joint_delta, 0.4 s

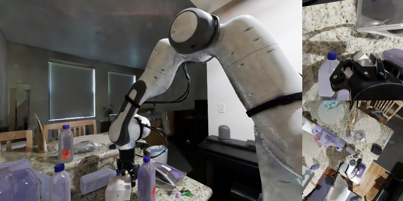R joints 16 21 -8 -129 5 148 -92, 528 64 22, -3 -1 -100, -99 -11 3, 66. Camera 30 398 406, 71 -71 1, -71 -71 -2

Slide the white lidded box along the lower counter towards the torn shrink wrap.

R554507515516501493592499
